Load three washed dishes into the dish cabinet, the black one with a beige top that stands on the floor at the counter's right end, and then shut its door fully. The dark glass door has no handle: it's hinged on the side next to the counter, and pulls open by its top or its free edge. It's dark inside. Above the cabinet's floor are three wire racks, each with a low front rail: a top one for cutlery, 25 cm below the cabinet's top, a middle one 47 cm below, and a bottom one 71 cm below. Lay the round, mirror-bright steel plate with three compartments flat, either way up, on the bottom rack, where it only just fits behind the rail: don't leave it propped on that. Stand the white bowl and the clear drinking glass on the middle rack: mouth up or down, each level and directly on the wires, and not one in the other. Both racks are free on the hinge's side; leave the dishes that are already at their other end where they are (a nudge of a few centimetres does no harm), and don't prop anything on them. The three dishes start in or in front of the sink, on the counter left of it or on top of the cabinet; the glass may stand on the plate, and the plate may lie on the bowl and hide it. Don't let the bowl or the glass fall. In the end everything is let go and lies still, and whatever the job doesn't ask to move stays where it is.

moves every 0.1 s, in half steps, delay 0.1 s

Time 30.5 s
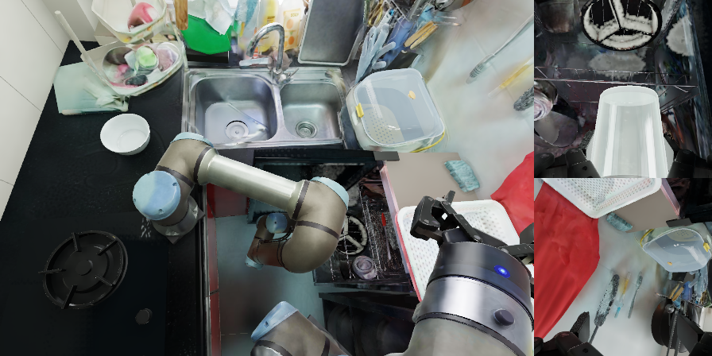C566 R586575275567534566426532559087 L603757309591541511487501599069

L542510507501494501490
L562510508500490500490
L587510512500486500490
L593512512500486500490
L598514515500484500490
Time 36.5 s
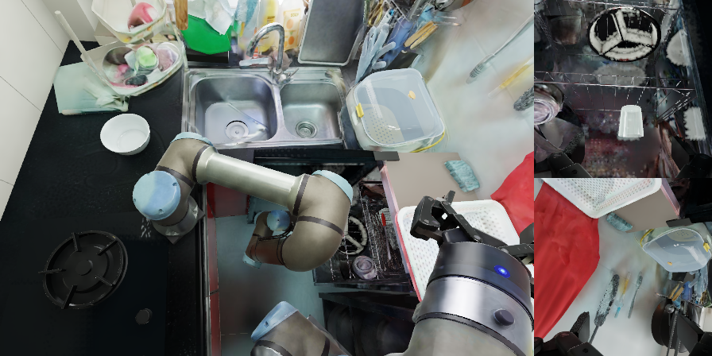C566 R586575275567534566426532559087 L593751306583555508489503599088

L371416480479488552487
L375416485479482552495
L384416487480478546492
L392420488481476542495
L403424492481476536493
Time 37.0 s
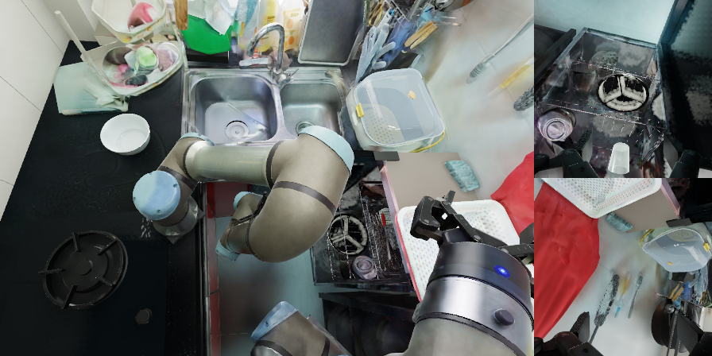C566 R586575275567534566426532559087 L565733303555583506473511596071

L407426493480474535500
L410428496482474530493
L411428498482474528500
L412428502483474526493
L412428502483474526500
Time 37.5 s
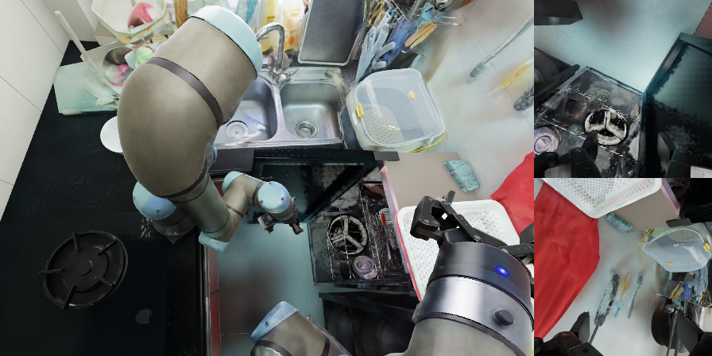C566 R586575275567534566426532559087 L544716302532595503451514586064

L411426506483474526493
L410424509483474526500
L406420516483472526492
L401416520485472528500
L395412528485474528492
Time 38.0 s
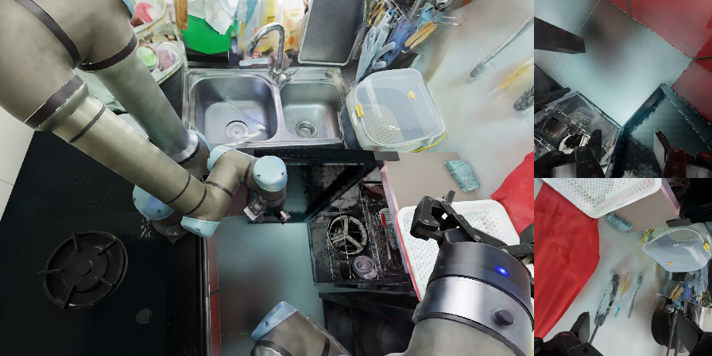C566 R586575275567534566426532559087 L522699305511599495431511571053

L391410535485474528500
L386410550486476526492
L387412560489476524495
L388418576491478522491
L389426583493478522495
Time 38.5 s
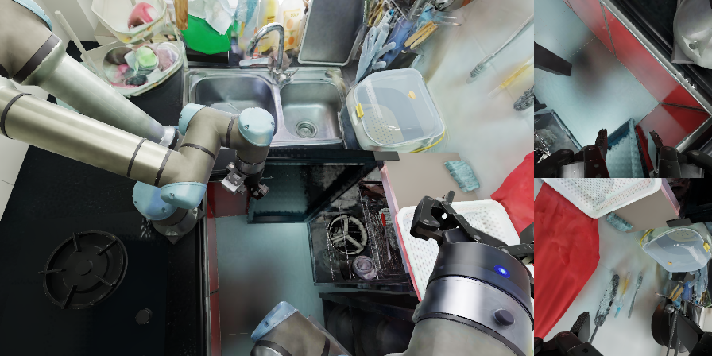C566 R586575275567534566426532559087 L497680317492599486417501556044

L389434592495478521492
L390440593496476520500
L388448600501474518500
L388452600501474518500
L385460603503474519500
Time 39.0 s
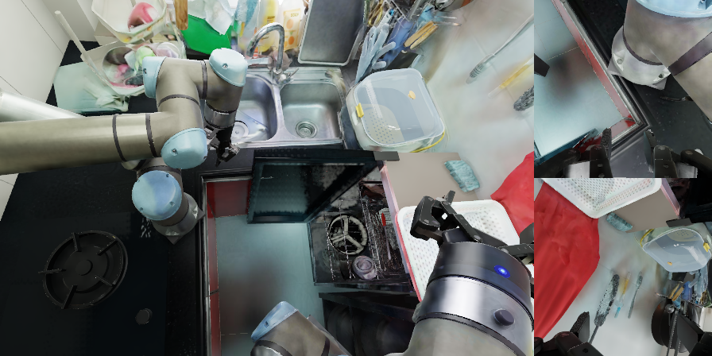C566 R586575275567534566426532559087 L471667339479596481409488539036

L384464601502472517500
L381474601503472519500
L378480601502472517500
L376498595502472514500
L374510591502472511500
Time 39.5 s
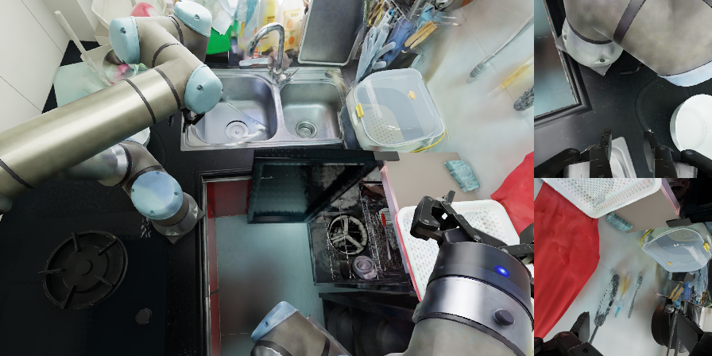C566 R586575275567534566426532559087 L444661362471593477405475519036

L385536573502476509500
L396552558501478507500
L422566534500484503500
L438566519499488501500
L464550506
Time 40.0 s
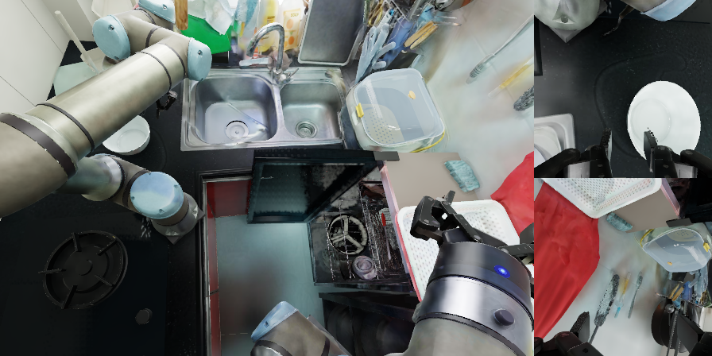C566 R586575275567534566426532559087 L424671373471592474405471504036

L476532503
L490512501
L494506500
hold
hold
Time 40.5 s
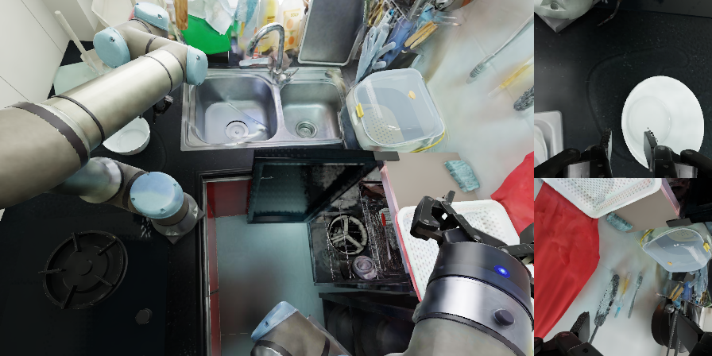C566 R586575275567534566426532559087 L420676374471592473404470503036

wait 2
L499510499
L497520497
L492546491
L486564488
L482578484
L481576482
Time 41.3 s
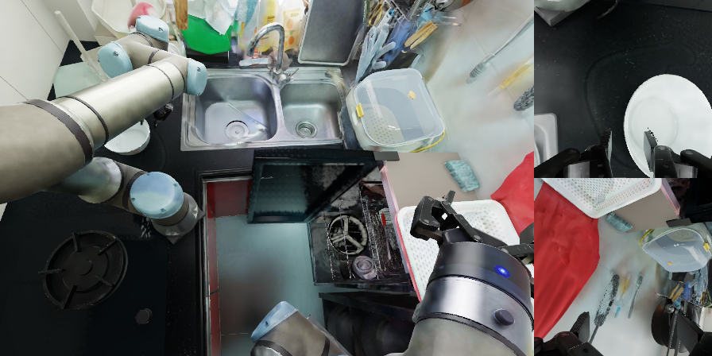C566 R586575275567534566426532559087 L418685372471592473404471503036

L482564484
L484552485
L489534491
L492524491
L497510497500500500464
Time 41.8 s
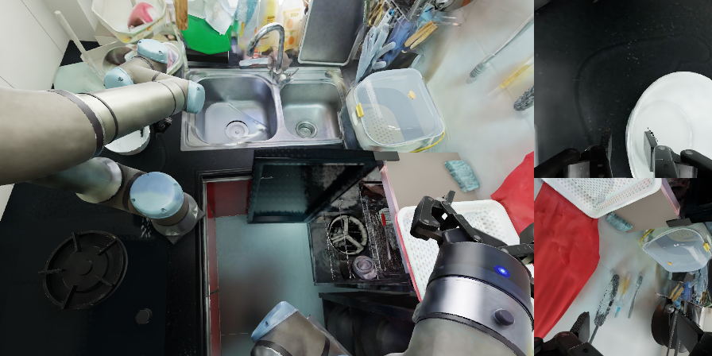C566 R586575275567534566426532559087 L414698369471592473404471503036

L499504499500500500464
L500500500500500500464
L500500500500500500480
L500500500500500500494
L500500500500500500494
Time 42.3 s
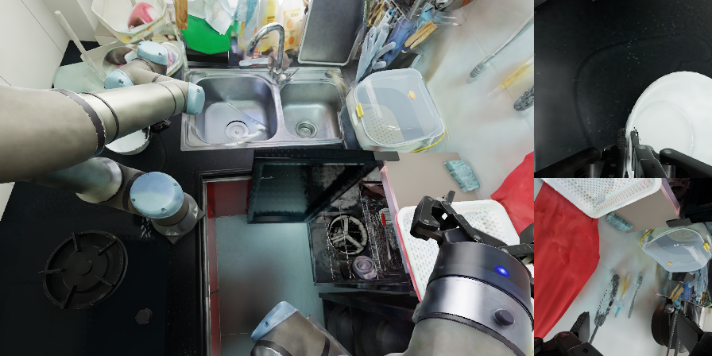C566 R586575275567534566426532559087 L414698369471592473404470503006

L500500500500500500494
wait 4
L500490500
L500480500
L501450501
L501430501
L501416501
L500416500
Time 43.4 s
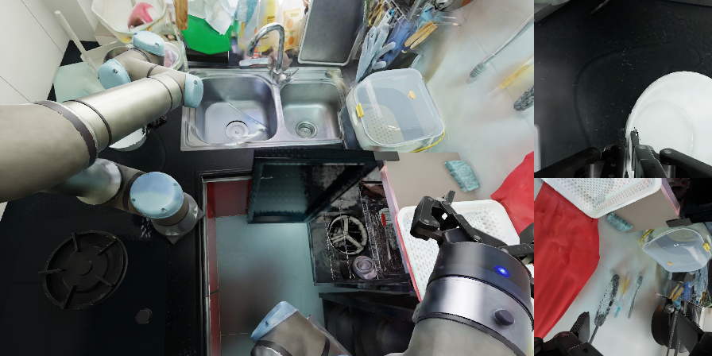C566 R586575275567534566426532559087 L414688369471592473405470503006

L501436501
L501456501
L500482500
L501490501
hold
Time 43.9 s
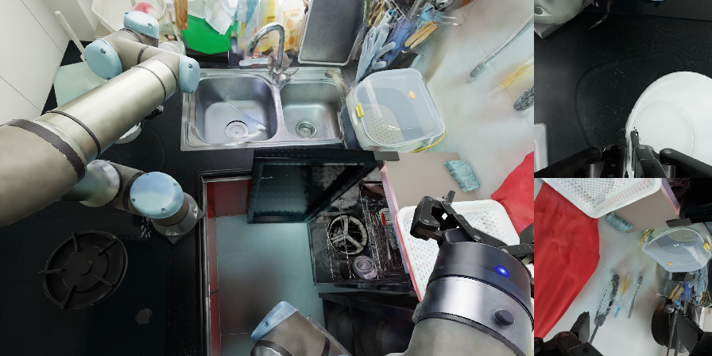C566 R586575275567534566426532559087 L414679369471592473405470503006

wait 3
L504486499500504500494
L510472496500506500494
L526436493500518500494
L537412490499528499494
L563390483499548499494
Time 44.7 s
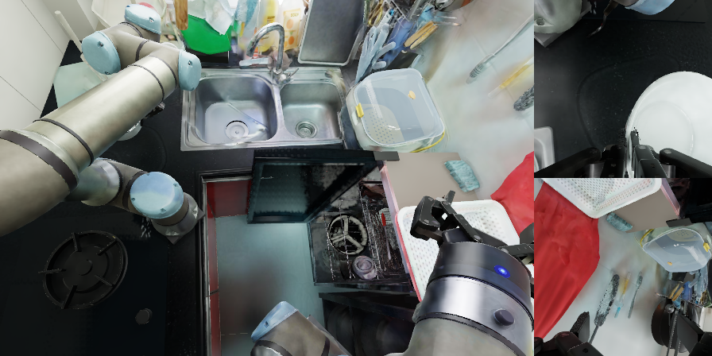C566 R586575275567534566426532559087 L418669368469592476405471512006

L580388475496558498494
L600398467496570498494
L605412466496572498494
L609430462497576497494
L609438459496576496494
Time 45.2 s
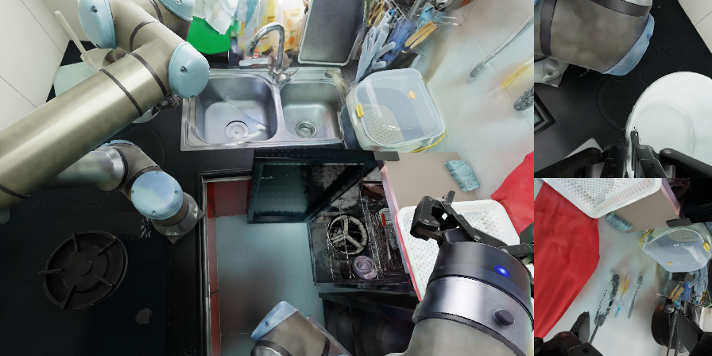C566 R586575275567534566426532559087 L439647361461592492424473559006

L608450455496576496494
L610454454496574496494
L608464447496574496494
L609468444496576496494
L606476435497576497494
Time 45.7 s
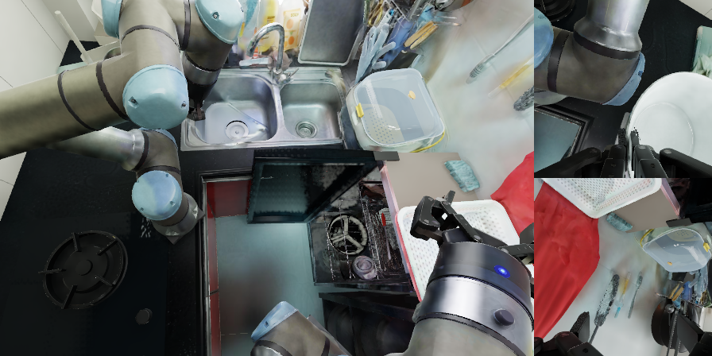C566 R586575275567534566426532559087 L464637350465593511470477593006

L605478434497576497494
L602486428499574496494
L601490426499574496494
L600498422503576494494
L598502421503576494494
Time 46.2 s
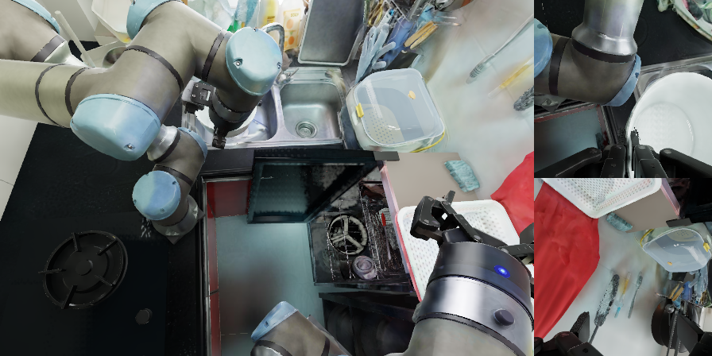C566 R586575275567534566426532559087 L488634334480594528526478594006

L597512416505576493494
L595520418505574493494
L594536416507574493494
L593546418509574495494
L591574422509570498494
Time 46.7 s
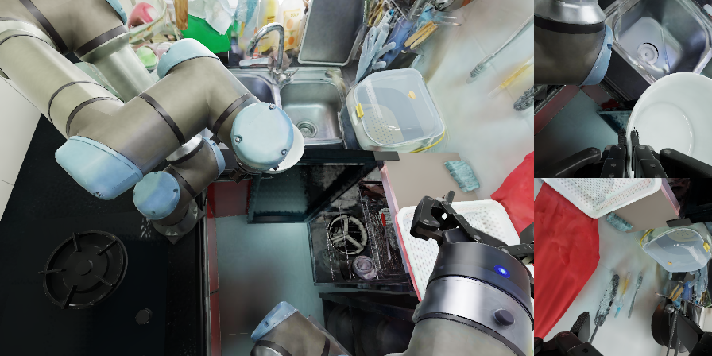C566 R586575275567534566426532559087 L510639315505593537573471562006

L589592429509568498494
L580620445507558499494
L573628455506550500494
L562642473504540504494
L557644483503534503494
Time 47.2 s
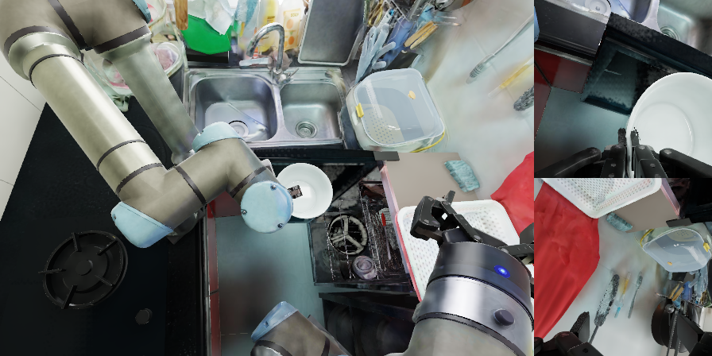C566 R586575275567534566426532559087 L528665302522591535592469523006

L550648495503528503494
L547648501501524501494
L542644507501522501494
L538638512501520501494
L533628513501518501494
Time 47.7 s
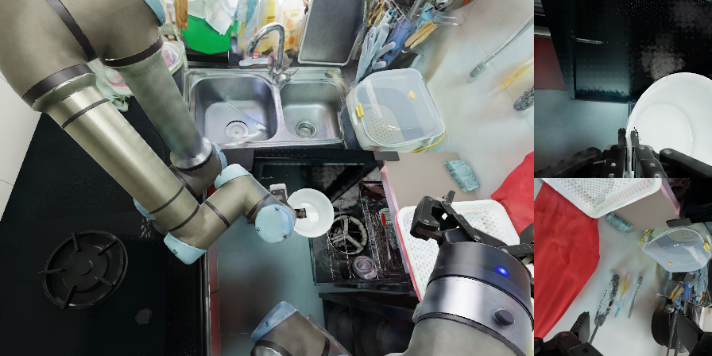C566 R586575275567534566426532559087 L538695301527591531595470505006

L530622515501516499494
L530616518500514497494
L530612518502514496494
L535610520502514496494
L535608520502514493494
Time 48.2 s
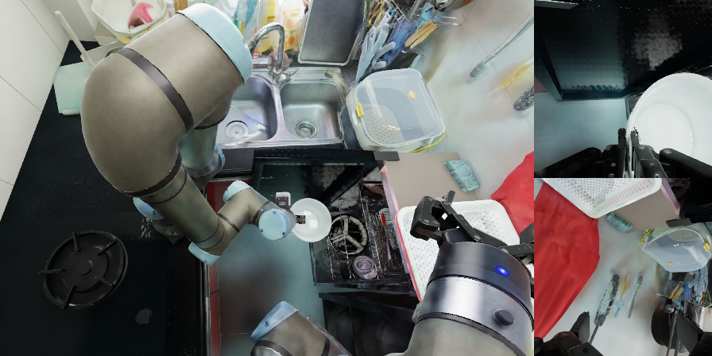C566 R586575275567534566426532559087 L546724304533590527594468492006

L546610523502514490494
L553610522501514486494
L568604521501512483494
L576594520499510482494
L577572516501506483494
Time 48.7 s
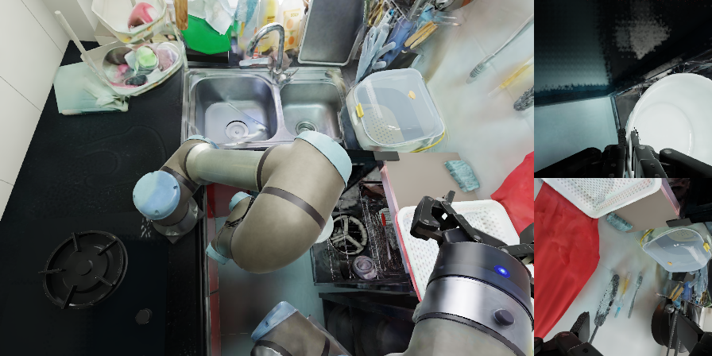C566 R586575275567534566426532559087 L558746308544587524590459483006

L569556513501504486494
L548534508499502490494
L534522507499500493494
L513510505
L506504503
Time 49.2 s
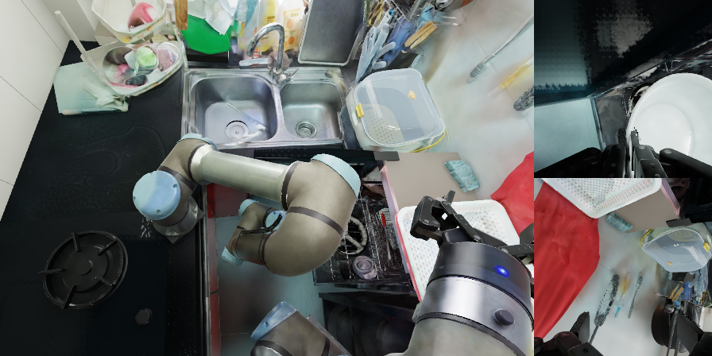C566 R586575275567534566426532559087 L571757310552582522585451481006

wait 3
L508502500
L518502499
L544508498
L564508498501502499494
L586512497
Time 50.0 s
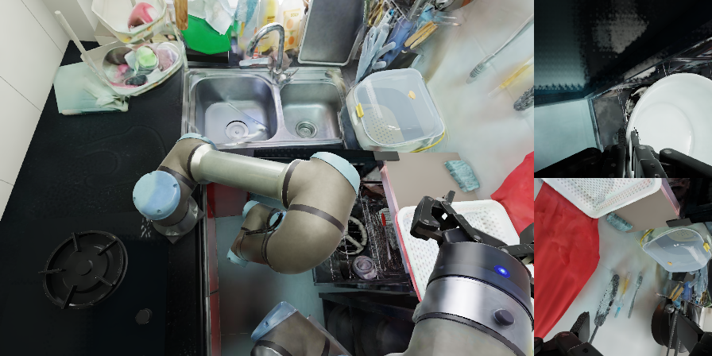C566 R586575275567534566426532559087 L577758310552582523585451481006

L596512496502504496494
L599514496
L595516497
L588516498
L585514498
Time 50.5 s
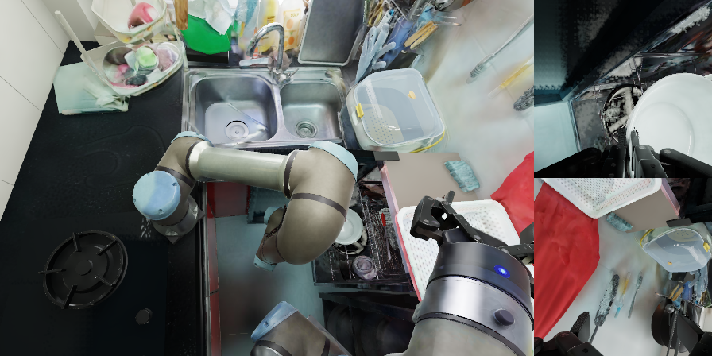C566 R586575275567534566426532559087 L596761310554581523584449479006

L577512498
L571510497
L564510498500502503494
L561512498500502506494
L551518499500500511494
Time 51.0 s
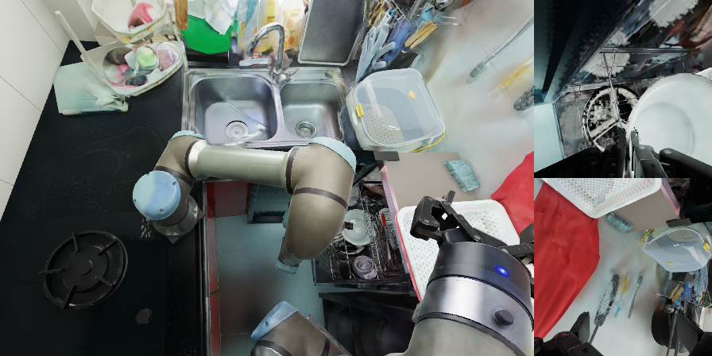C566 R586575275567534566426532559087 L614764309553582522584451478006

L540524499499500514494
L530526500499500517494
L524526500499500520494
L518520499498500518494
L514516501499500517494
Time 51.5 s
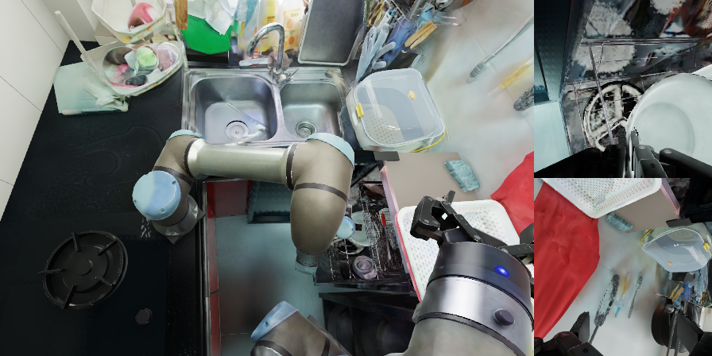C566 R586575275567534566426532559087 L621769309542588522590463479006

L508508500500500511494
L507504499501500507494
L501500499500500503524
L504498499500500500524
L501498499500500500524
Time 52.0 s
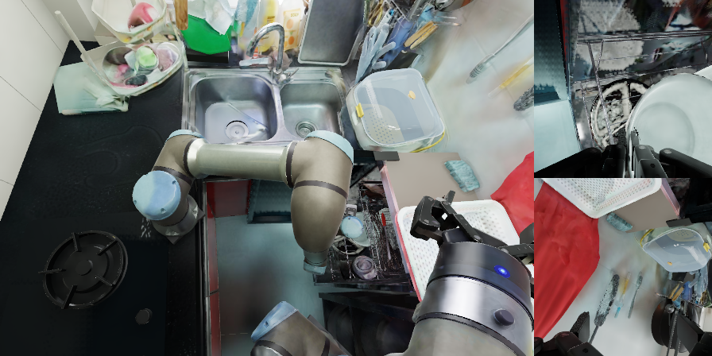C566 R586575275567534566426532559087 L622771310537590522592468479016

L501498499499500499514
hold
hold
hold
hold
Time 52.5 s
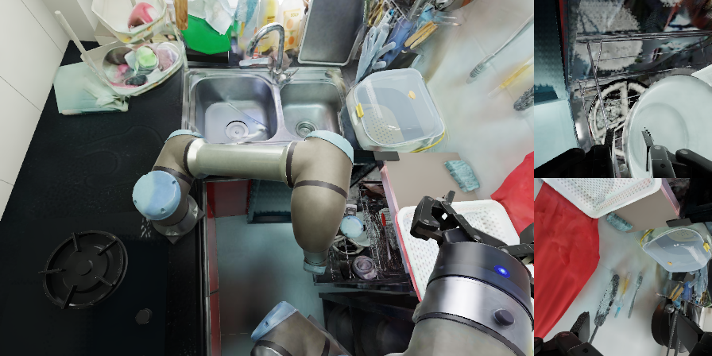C566 R586575275567534566426532559087 L622771309537590522592467479030

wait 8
L499494499
L494490497
L489474494
L482464489
L467452487
L454450488
L428448490
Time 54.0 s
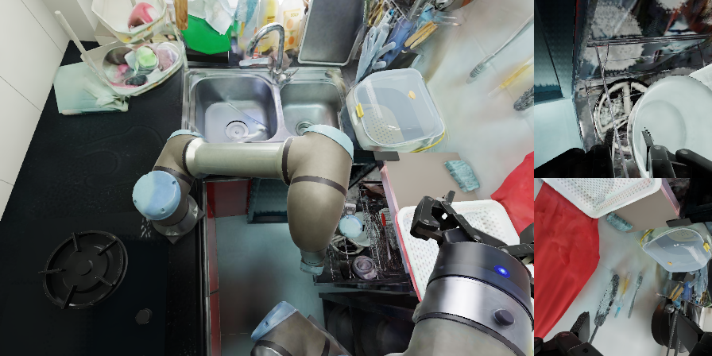C566 R586575275567534566426532559087 L617764308537590522592467479030

L413450491
L401448493499498501500
L403446494497494500500
L402424497489476500500
L398404499479462498500
